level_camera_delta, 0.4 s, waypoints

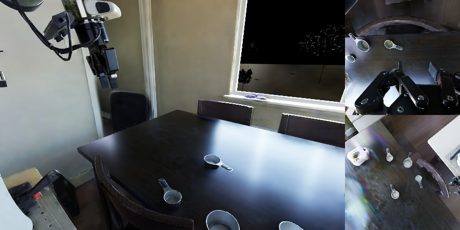R -188 79 499, 19 98 2, -70 12 71, 58. Camera 478, 0 33 94, 100 1 0

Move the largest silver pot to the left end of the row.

R620592405493464508493
